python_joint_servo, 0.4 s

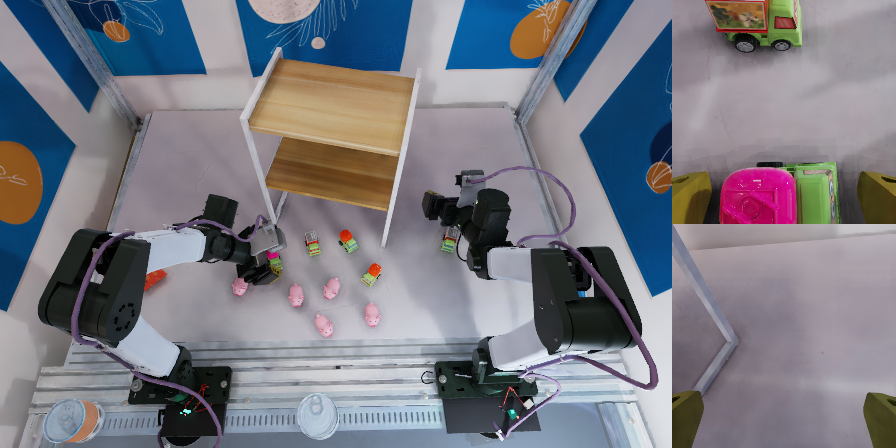R joints 0 87 25 39 -10 6, 395 -278 102, 90 19 -39, 13 -98 -16, 80. L joints -14 94 39 -12 34 53, 277 141 23, 15 -62 -77, -97 -26 1, 71. Camera -110 -11 850, 50 0 -87, -2 -100 -1
right.servo_j([0.002, 1.521, 0.440, 0.684, -0.175, 0.100])
right.gripper.move(0.080)
left.servo_j([-0.251, 1.645, 0.685, -0.213, 0.601, 0.924])
left.gripper.move(0.071)

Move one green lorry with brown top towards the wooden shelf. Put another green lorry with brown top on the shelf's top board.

right.gripper.move(0.064)
left.servo_j([-0.251, 1.646, 0.685, -0.213, 0.601, 0.926])
left.gripper.move(0.072)
